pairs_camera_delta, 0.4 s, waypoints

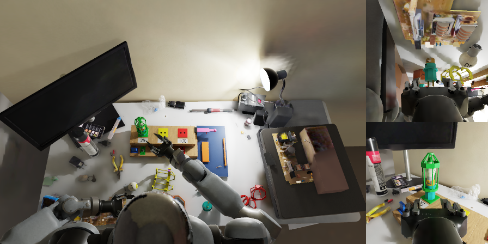R -158 78 1316, -69 -47 56, 70 -63 33, 52. L -199 369 1194, 84 11 53, -16 -89 44, 60. Camera 1305, 2 -44 -90

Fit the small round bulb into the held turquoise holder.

R: position x=+0 y=+0 z=+0 grip=+1 | L: position x=+21 y=+4 z=+14 rotation rx=+0.1 ry=+0.2 rz=+0.4 grip=-1
